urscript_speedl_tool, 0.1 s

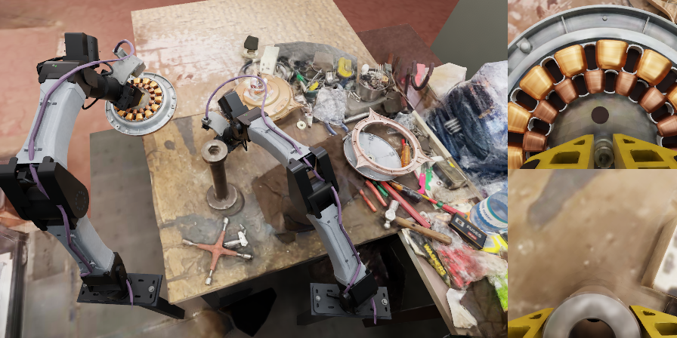R -95 822 570, -48 84 25, 48 1 88, 41. L -314 626 594, 30 78 55, 83 7 -55, 11. Camera 874, 2 87 50, 100 -2 0

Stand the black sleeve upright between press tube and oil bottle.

speedl(in_tool([-0.015, 0.003, 0.025, 0.00, 0.03, -0.02]), a=5) # right
rq_move(255) # right
speedl(in_tool([0.000, 0.000, 0.000, 0.00, 0.00, 0.00]), a=5) # left
rq_move(255) # left
